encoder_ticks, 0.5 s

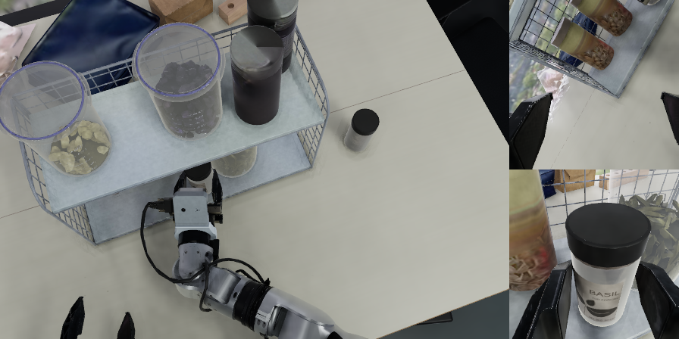R joints -57 14 34 56 31 -7 -63, 415 4 66, 92 -32 -23, -33 -94 2, 43. L joints 15 100 -33 -35 -14 -8 43, 245 189 116, 92 -31 -23, -36 -48 -80, 79. Camera 128 7 846, 32 -11 -94, -32 -95 0
1402,2213,2438,2689,2403,1974,1336,43,2220,3184,1670,1653,1889,1951,2541,79

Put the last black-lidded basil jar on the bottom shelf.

1402,2211,2439,2684,2404,1976,1333,54,2220,3184,1670,1653,1889,1951,2541,80
